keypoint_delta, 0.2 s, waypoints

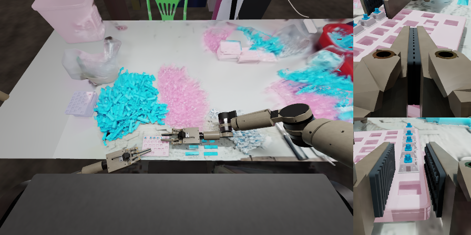R -69 616 165, -98 18 1, 2 4 100, 20. L -146 616 97, 91 20 36, 37 0 -93, 0. Base. Head 0 66. Camera 640, -1 91 41, 100 1 0

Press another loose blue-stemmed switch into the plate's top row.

R500500500500500491500500509 L500500500500500500500500500 B500500500 E500500
